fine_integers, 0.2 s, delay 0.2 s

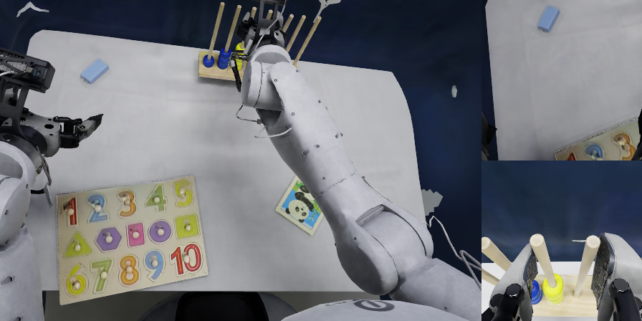R 704 -20 216, 93 -8 -37, -9 -100 0, 46. L 464 353 241, 81 -19 -56, -25 -97 -3, 120. Camera 147 196 850, 34 -22 -92, -7 -98 21
70400,-1974,21561,25530,-1120,17367,4628,46440,35340,24136,26731,-3606,14260,12020

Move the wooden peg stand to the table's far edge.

70849,-211,20087,25717,-1033,17310,48,46440,35340,24136,26731,-3606,14260,12020
